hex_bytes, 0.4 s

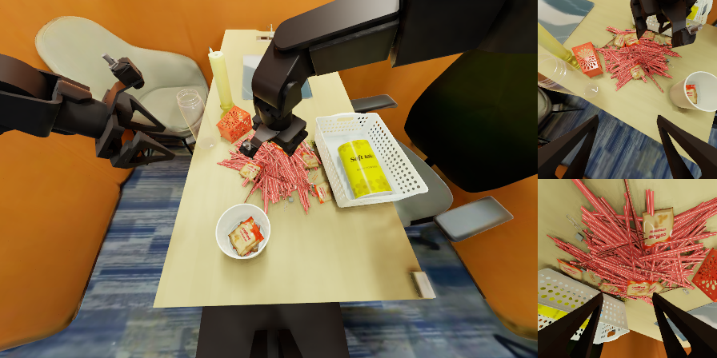R 35 335 299, 12 99 12, -73 1 68, 69. L -207 257 238, 54 79 30, 49 -1 -87, 82. Base. Camera 444, 1 86 51, 100 -1 0

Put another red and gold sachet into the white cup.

60A8AE8CE8007877DA4CD8008008008008008002F3800800800
